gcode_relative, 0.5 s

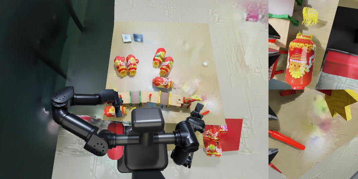R 181 -533 128, 27 -60 -75, -58 -73 38, 53. L 270 186 240, 0 0 -100, -18 98 0, 25. Camera 32 51 1326, 32 0 -95, -3 -100 -1

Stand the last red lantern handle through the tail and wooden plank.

T1 G91 G1 X-8.1 Y-5.1 Z-23.8 A2.7 B-7.2 C-9.3 S44.4
T2 G91 G1 X0.0 Y0.0 Z0.0 A0.0 B0.0 C0.0 S25.5
